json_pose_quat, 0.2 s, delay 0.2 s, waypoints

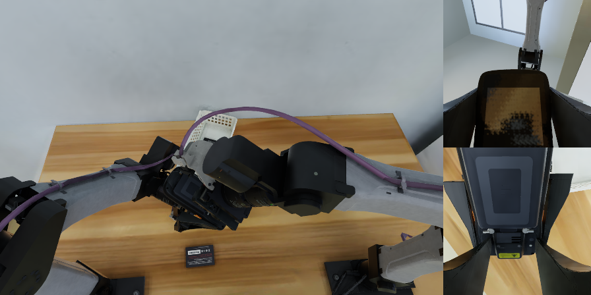R 137 40 223, 28 51 -81, 87 -50 -1, 50. L 133 43 197, -49 -86 -12, 87 -49 -2, 75. Camera -47 72 742, 52 -7 -85, -8 -100 4
{"right": {"position": [0.137, 0.040, 0.223], "rotation": [0.156, -0.825, -0.476, -0.261], "gripper": 0.050}, "left": {"position": [0.133, 0.043, 0.197], "rotation": [0.330, 0.642, 0.382, -0.577], "gripper": 0.075}}

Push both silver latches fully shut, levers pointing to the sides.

{"right": {"position": [0.142, 0.050, 0.228], "rotation": [0.165, -0.824, -0.474, -0.263]}, "left": {"position": [0.133, 0.043, 0.196], "rotation": [0.330, 0.642, 0.382, -0.576], "gripper": 0.034}}
